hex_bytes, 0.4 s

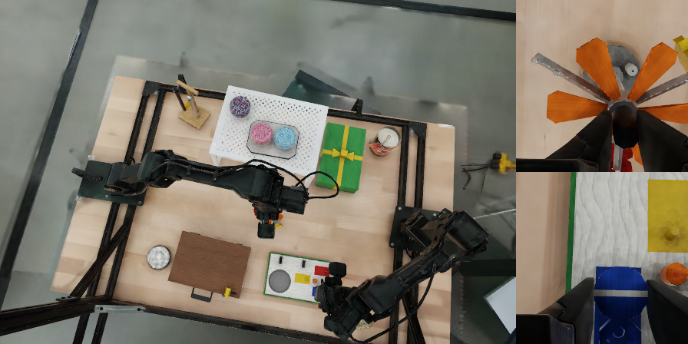R 186 1103 -65, -45 89 5, 15 2 99, 25. L 34 989 170, 14 99 -4, -8 -3 -100, 11. Camera 1147, 0 96 27, 100 0 0

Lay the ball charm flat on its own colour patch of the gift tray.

7C780385F7F97FE7FDD28800800800800800800FFF
